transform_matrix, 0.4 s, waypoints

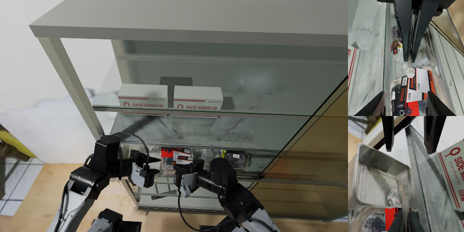R 170 -18 265, 47 83 -30, 64 -9 76, 6. L 161 55 292, 32 -85 -43, -73 7 -68, 36. Camera -123 -14 877, 66 2 -75, 5 -100 1
right matrix: -0.605 0.642 0.471 0.170 0.548 -0.094 0.831 -0.018 0.578 0.761 -0.295 0.265; gripper: 0.006
left matrix: -0.610 -0.726 0.319 0.161 -0.528 0.071 -0.847 0.055 0.592 -0.684 -0.426 0.292; gripper: 0.036

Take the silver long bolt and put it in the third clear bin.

right gripper: 0.000
left matrix: -0.617 -0.713 0.333 0.163 -0.511 0.041 -0.859 0.039 0.599 -0.700 -0.390 0.285
